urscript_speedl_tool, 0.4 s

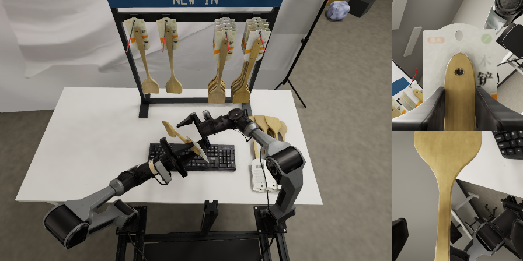R -41 772 433, -91 39 -14, 41 77 -49, 99. L -11 653 313, 89 -33 30, 45 75 -49, 28. Camera 1016, 0 86 51, 100 0 0

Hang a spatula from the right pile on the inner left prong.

speedl(in_tool([0.011, 0.094, -0.100, -0.32, 0.27, -0.21]), a=5) # right
rq_move(0) # right
speedl(in_tool([-0.038, -0.112, -0.014, 0.39, -0.20, -0.12]), a=5) # left
rq_move(255) # left
